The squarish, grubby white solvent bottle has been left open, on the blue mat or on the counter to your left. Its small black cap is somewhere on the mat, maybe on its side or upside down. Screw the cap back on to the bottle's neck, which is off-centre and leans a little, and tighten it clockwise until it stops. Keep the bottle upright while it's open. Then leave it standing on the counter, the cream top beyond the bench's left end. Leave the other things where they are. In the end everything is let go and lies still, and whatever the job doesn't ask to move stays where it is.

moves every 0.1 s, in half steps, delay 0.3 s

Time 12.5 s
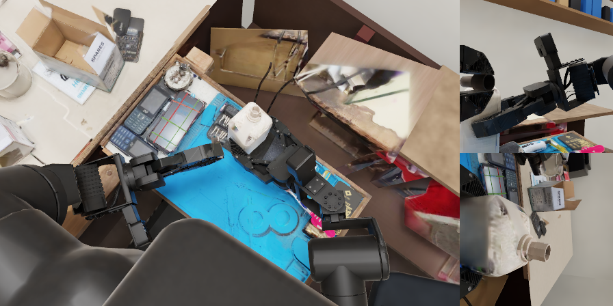C579 R506690300436536568573502568074e550653169 L495666283595503530494600506023e375613229

R498484507e516496502 L503470514536504505490
R498484507 L503468514536504505490
R498482507 L506470515536504505490
R498482507 L508472516538504504490
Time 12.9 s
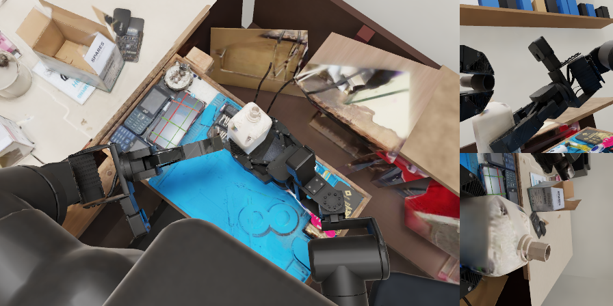C579 R506690300436536568573502568074e550652169 L495661285596500528491595530023e375612230

R499482509 L512472519537502503490
R499482509 L514474520537502503490
R499482509 L517476521537502503490
R498484507 L519480521537502503490
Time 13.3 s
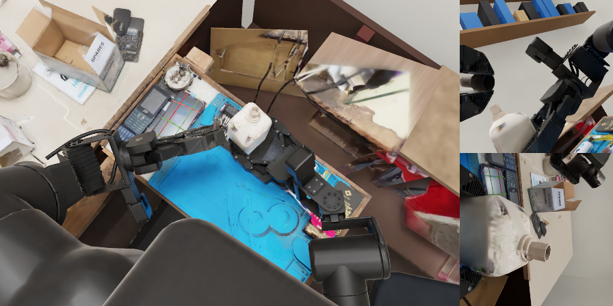C579 R506690300436536568573501568074e551652169 L497655289597496525488581557023e376614230

R498484507 L523486519537502503490
R500486504 L524490518537502503490
R500486504 L525492520537502501490
R500488504 L526494518537502501490e520536522
